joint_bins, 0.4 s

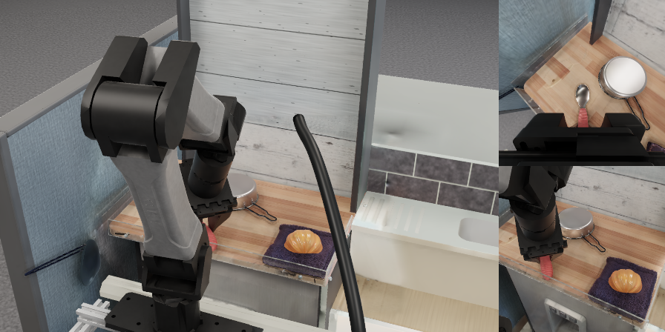R joints 7 69 27 -20 -19 -30, 219 62 15, 39 38 -84, 67 -74 -2, 19. Camera -602 -344 647, 81 32 -49, 37 -93 0

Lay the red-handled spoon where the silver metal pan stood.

128 128 129 127 129 129 50
